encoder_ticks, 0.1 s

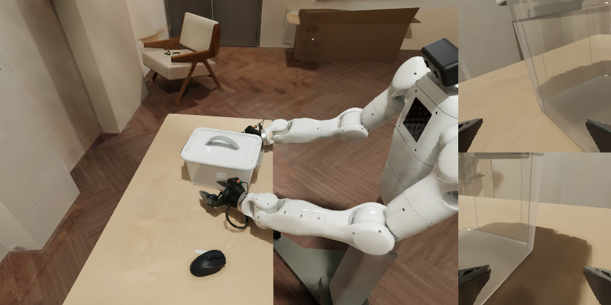R joints -69 -70 87 -48 14 -9 33, 616 -265 50, 89 39 -23, 40 -91 1, 83. L joints 67 -92 -72 -53 7 -5 -11, 628 -5 56, 86 -45 -22, -49 -85 -17, 83. Camera 413 691 835, 16 -75 -64, -98 -20 0
1265,1252,3039,1498,2203,1945,2426,83,2810,1001,1224,1448,2132,1986,1928,83

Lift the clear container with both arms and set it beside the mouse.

1245,1254,3042,1434,2207,1985,2429,85,2825,1003,1229,1388,2129,2025,1912,85
